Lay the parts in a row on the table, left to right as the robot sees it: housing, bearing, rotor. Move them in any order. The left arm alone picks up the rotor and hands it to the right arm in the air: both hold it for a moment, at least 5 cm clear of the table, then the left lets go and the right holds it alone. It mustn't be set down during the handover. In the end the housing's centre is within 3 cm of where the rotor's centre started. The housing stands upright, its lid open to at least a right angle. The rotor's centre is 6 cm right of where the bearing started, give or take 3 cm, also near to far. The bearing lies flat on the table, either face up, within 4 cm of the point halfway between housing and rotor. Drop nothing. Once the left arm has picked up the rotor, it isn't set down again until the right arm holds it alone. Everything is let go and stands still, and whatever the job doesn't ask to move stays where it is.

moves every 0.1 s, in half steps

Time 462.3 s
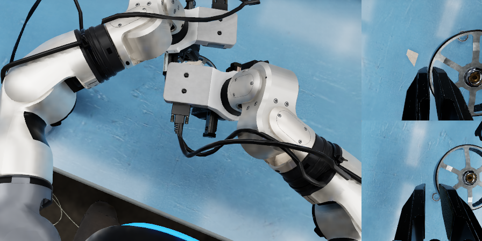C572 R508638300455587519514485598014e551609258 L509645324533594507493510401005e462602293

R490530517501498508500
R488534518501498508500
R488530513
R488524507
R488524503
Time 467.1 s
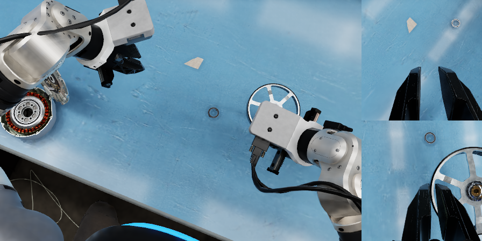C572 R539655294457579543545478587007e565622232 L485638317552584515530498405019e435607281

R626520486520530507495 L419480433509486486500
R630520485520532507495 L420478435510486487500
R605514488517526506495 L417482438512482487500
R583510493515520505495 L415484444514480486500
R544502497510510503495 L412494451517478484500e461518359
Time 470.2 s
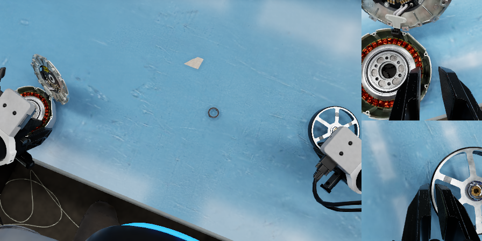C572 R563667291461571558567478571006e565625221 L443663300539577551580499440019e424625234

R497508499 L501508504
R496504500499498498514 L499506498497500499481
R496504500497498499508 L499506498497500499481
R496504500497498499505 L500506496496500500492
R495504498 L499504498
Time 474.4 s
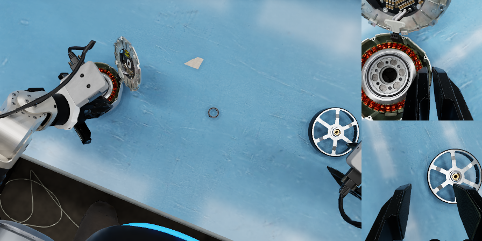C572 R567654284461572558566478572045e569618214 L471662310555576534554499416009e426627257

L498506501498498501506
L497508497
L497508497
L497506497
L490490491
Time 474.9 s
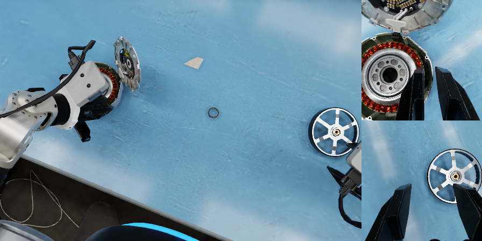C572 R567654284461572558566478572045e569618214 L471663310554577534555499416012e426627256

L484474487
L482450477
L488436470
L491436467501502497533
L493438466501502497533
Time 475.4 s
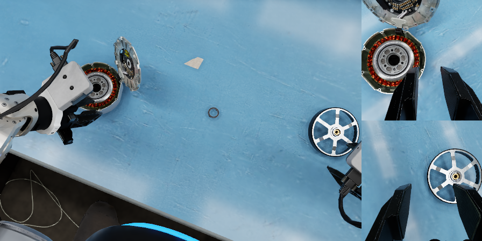C572 R567654284461572558566478572045e569618214 L467653305553577534555499417032e423623254

L496460478500502500521
L500480489500500500505
L500496496
hold
hold
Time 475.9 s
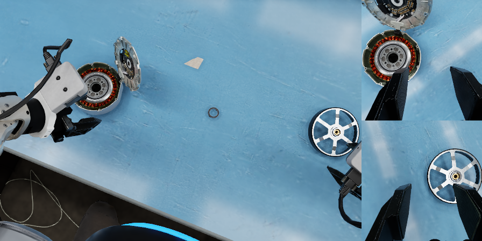C572 R567654284461572558566478572045e569618214 L466649303553577534555499417045e422622253

hold
hold
hold
hold
hold
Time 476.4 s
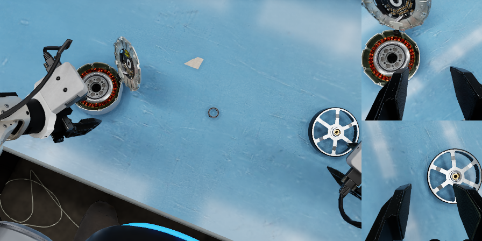C572 R567654284461572558566478572045e569618214 L467649303554577534555499417045e422622253

hold
hold
hold
hold
hold
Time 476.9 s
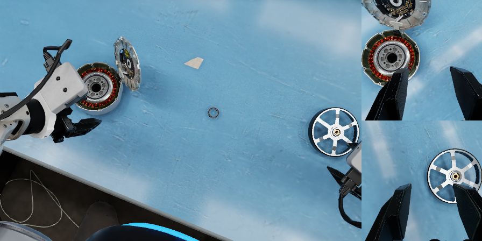C572 R567654284461572558566478572045e569618214 L467649303554577534555498417045e422622253

hold
hold
hold
hold
hold
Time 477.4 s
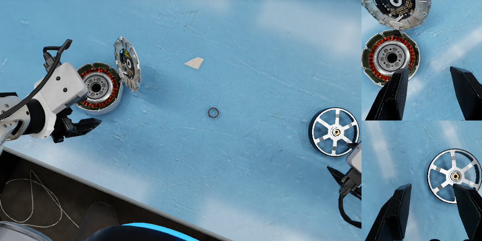C572 R567654284461572558566478572045e569618214 L467649303554577534555498417045e422622253

done
